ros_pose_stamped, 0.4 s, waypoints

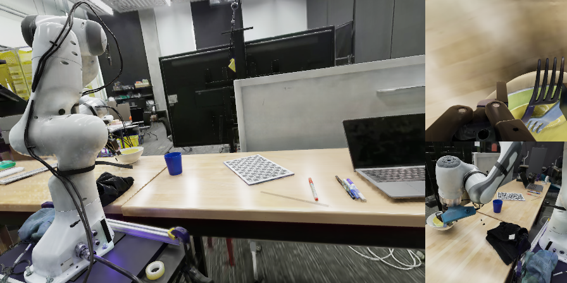R 489 344 96, 36 -10 -93, 28 96 0, 45. Camera -380 -594 367, 90 37 -23, 35 -93 -12
pose: {position: {x: 0.4889, y: 0.3438, z: 0.0955}, orientation: {x: 0.138, y: 0.972, z: -0.025, w: 0.190}}
gripper: {position: 0.0446}

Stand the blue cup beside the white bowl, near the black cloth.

pose: {position: {x: 0.4870, y: 0.3187, z: 0.1430}, orientation: {x: 0.140, y: 0.973, z: -0.026, w: 0.179}}
gripper: {position: 0.0440}
